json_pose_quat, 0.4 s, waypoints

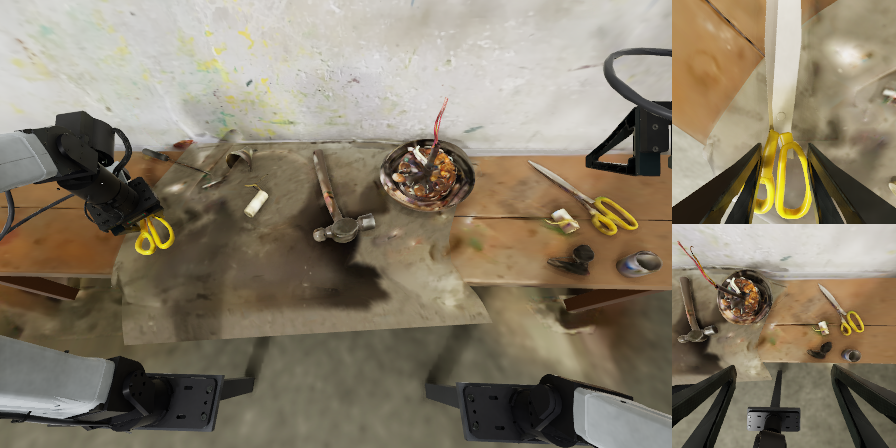R 281 -348 304, 46 3 -89, 2 -100 -3, 98. L 324 414 56, 14 14 -98, 67 -75 -1, 47. Camera 55 0 546, 48 2 -88, 3 -100 -1
{"right": {"position": [0.281, -0.348, 0.304], "rotation": [0.015, -0.972, -0.006, -0.236], "gripper": 0.098}, "left": {"position": [0.324, 0.414, 0.056], "rotation": [0.042, -0.930, -0.354, -0.091], "gripper": 0.047}}

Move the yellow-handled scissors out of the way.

{"left": {"position": [0.332, 0.523, 0.048], "rotation": [0.034, -0.937, -0.335, -0.090], "gripper": 0.000}}
